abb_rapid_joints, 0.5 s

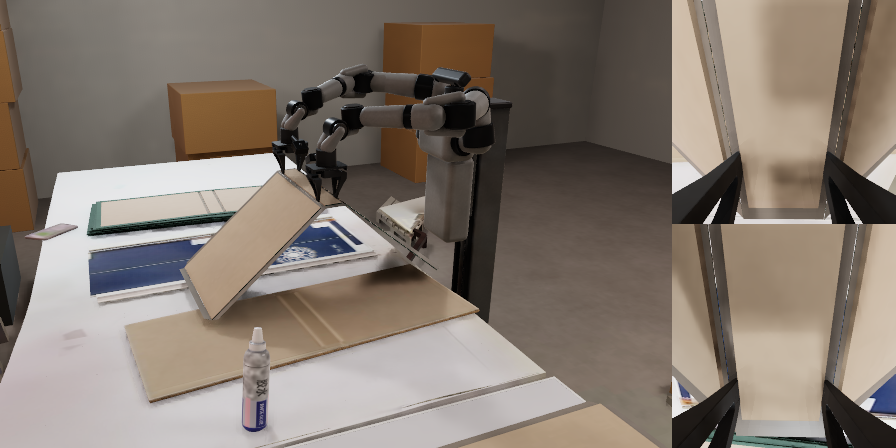R joints -92 34 -73 -85 11 37 -83, 497 -114 331, -1 0 -100, 100 7 -1, 50. L joints -84 47 -67 -99 3 47 -85, 476 165 322, -1 1 -100, -100 -7 0, 50. Camera 1024 1688 829, -33 -88 -34, -94 35 0
T_ROB_R: MoveAbsJ [-92.0,34.0,-73.4,-84.8,10.8,36.6,-82.9], vmax, fine, tool0;
T_ROB_R: g_MoveTo 50.2;
T_ROB_L: MoveAbsJ [-84.2,47.0,-67.0,-98.6,3.4,46.7,-85.3], vmax, fine, tool0;
T_ROB_L: g_MoveTo 50.2;

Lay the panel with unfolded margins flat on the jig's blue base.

T_ROB_R: MoveAbsJ [-91.8,42.4,-74.6,-83.5,10.2,27.2,-82.7], vmax, fine, tool0;
T_ROB_R: g_MoveTo 35.6;
T_ROB_L: MoveAbsJ [-88.6,35.1,-68.9,-94.0,6.7,53.5,-83.4], vmax, fine, tool0;
T_ROB_L: g_MoveTo 36.0;
